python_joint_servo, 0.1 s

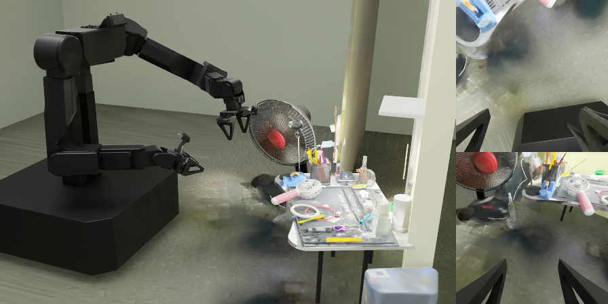R joints 1 3 23 -93 -2 20 23, 499 34 100, 67 64 -39, 69 -72 0, 57. L joints 58 -26 -69 88 57 45 -89, 615 128 215, 14 -3 -99, -18 -98 0, 99. Torso joints 277. Base. Camera 1269 -1572 806, -35 87 -34, 93 38 0
right.servo_j([0.018, 0.048, 0.409, -1.616, -0.040, 0.351, 0.406])
right.gripper.move(0.057)
left.servo_j([1.021, -0.450, -1.199, 1.542, 0.991, 0.789, -1.549])
left.gripper.move(0.099)
torso.move(0.277)
base.move(0.000, 0.000, 0.000)

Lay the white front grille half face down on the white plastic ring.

right.gripper.move(0.058)
base.move(0.009, -0.001, 0.000)
